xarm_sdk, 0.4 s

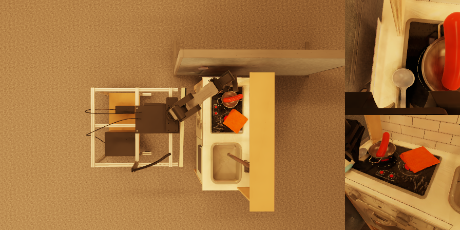R 251 158 21, 36 3 -93, 11 -99 1, 26. Camera -57 16 2009, 3 -1 -100, 100 0 3
arm.set_servo_cartesian([251.0, 157.8, 20.9, 179.4, -21.0, 6.4])
arm.set_gripper_position(304)

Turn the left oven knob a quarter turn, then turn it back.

arm.set_servo_cartesian([208.8, 143.6, 60.9, 169.0, -32.6, 12.3])
arm.set_gripper_position(353)
